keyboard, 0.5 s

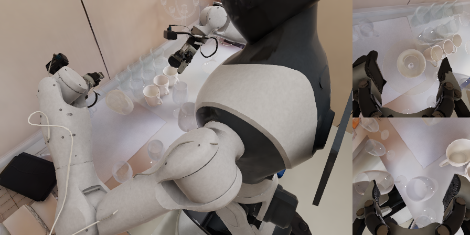R -8 542 666, -61 64 -47, -28 38 88, 107. L -314 523 560, -10 63 77, 76 -45 47, 87. Camera 815, 0 79 61, 100 0 0

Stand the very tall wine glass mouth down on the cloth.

R> d21 f32 s15 i18 q17 j9 L> a14 f34 s2 k11 e9 j21 x26
